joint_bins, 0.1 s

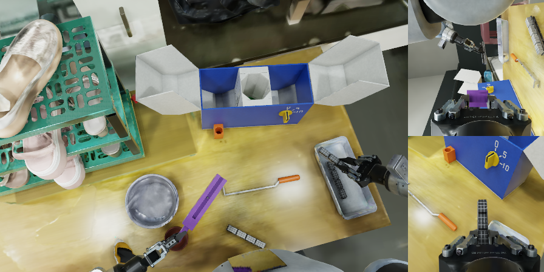R joints -135 37 77 124 34 -25 -31, 271 -366 150, 49 32 -81, 60 -80 5, 20. L joints 79 -11 21 -107 74 -3 -59, 193 123 201, 35 -94 1, 13 4 -99, 30. Camera 170 71 1178, 26 -7 -96, -26 -97 0

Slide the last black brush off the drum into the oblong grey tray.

128 133 124 127 130 129 135 0 128 128 128 128 128 128 128 0
